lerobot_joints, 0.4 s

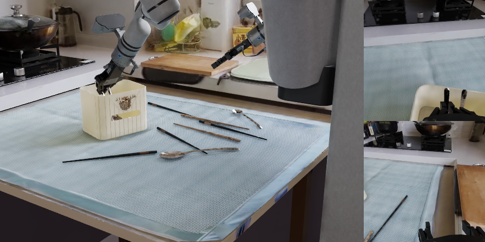R joints -1 122 -56 -96 -129 -66 128, 417 -334 136, 78 20 -60, 25 -97 0, 63. L joints -56 -101 131 63 154 48 -235, 558 102 120, 66 -12 -75, -17 -98 0, 7. Camera -435 1183 511, 52 -79 -32, -84 -55 -1
{"right_j1.pos": -1.3, "right_j2.pos": 122.4, "right_j3.pos": -56.2, "right_j4.pos": -96.4, "right_j5.pos": -128.9, "right_j6.pos": -65.8, "right_j7.pos": 128.4, "right_grip.pos": 100, "left_j1.pos": -55.6, "left_j2.pos": -101.2, "left_j3.pos": 130.9, "left_j4.pos": 62.9, "left_j5.pos": 153.9, "left_j6.pos": 47.8, "left_j7.pos": -235.0, "left_grip.pos": 12}

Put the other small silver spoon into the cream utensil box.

{"right_j1.pos": -1.3, "right_j2.pos": 122.4, "right_j3.pos": -56.2, "right_j4.pos": -96.4, "right_j5.pos": -128.9, "right_j6.pos": -65.8, "right_j7.pos": 128.4, "right_grip.pos": 100, "left_j1.pos": -54.4, "left_j2.pos": -102.1, "left_j3.pos": 131.5, "left_j4.pos": 63.0, "left_j5.pos": 156.3, "left_j6.pos": 47.0, "left_j7.pos": -236.3, "left_grip.pos": 38}
